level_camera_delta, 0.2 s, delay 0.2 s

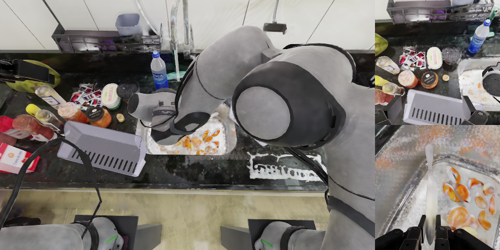R -11 753 407, 50 84 22, 39 1 -92, 17. L -359 300 285, 1 86 51, 100 2 -5, 88. Camera 863, -1 88 47, 100 1 0

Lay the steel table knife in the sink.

R499523497496507505483
